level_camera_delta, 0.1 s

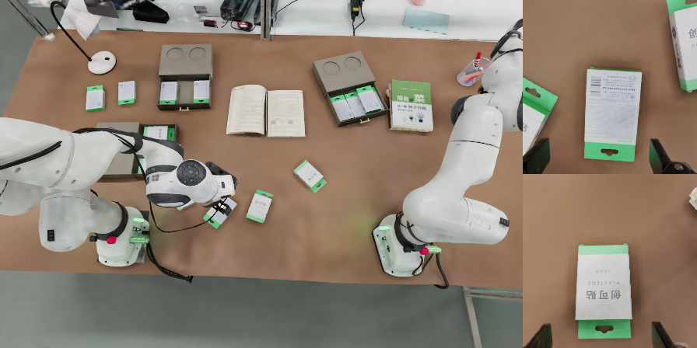R 950 985 663, -24 91 -34, -82 0 57, 88. L -170 970 242, 0 100 2, 84 1 -54, 88. Camera 1073, 0 94 35, 100 0 0

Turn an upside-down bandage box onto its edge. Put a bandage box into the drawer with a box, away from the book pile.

R500500500500500500499 L505499489497506501499
